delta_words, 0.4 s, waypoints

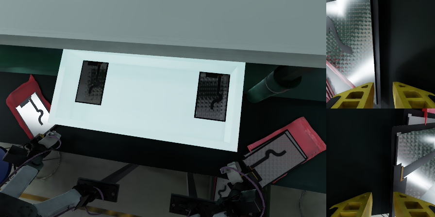R 275 822 -195, 55 75 37, 62 -66 41, 22. L -704 818 -36, -42 74 53, 47 67 -57, 20. Camera 840, -11 99 13, 99 12 0

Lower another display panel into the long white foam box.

R right 20 away 13 tipaway 1 tipright 1 L left 16 down 8 away 17 tipleft 1 close 1
